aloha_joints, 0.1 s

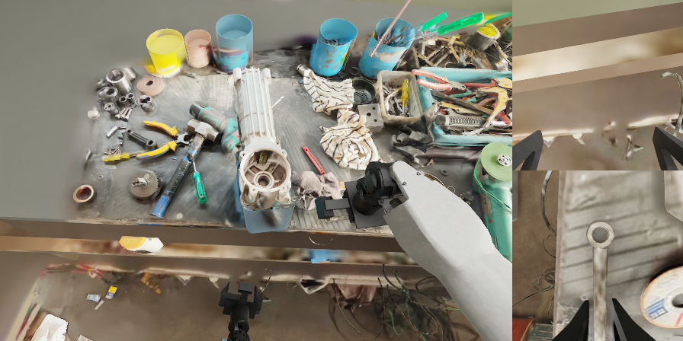R joints -100 -12 96 52 -7 -27 93, 749 23 15, 0 0 -100, 97 23 0, 18. L joints -6 8 0 -98 -1 41 1, 595 279 -403, 77 6 -63, -3 -99 -13, 89. Torso joints -415. Base. Camera 508 231 686, 44 4 -90, 12 -99 1
[-0.101, 0.139, -0.003, -1.704, -0.010, 0.717, 0.017, 0.99, -1.738, -0.202, 1.667, 0.912, -0.130, -0.470, 1.623, 0.20, -0.415, 0.000, 0.000, 0.000]

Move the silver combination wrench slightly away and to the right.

[-0.101, 0.139, -0.003, -1.704, -0.010, 0.717, 0.017, 0.99, -1.741, -0.202, 1.666, 0.911, -0.130, -0.469, 1.630, 0.00, -0.415, 0.000, 0.000, 0.000]
